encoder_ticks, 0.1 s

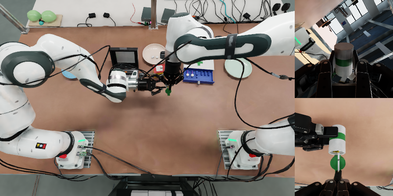R joints -7 23 62 -109 0 106 56, 285 -76 250, -43 1 -90, -2 -100 0, 2. L joints -8 38 -37 -127 -123 119 30, 336 -63 183, -1 -100 0, 82 -1 58, 34. Camera -11 32 940, 33 2 -95, -1 -100 -3
1970,2315,2751,803,2053,3253,2687,2,1962,2481,1631,607,648,3402,2387,34

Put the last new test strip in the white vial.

1980,2347,2734,812,2045,3267,2681,0,1962,2482,1631,607,648,3402,2387,0
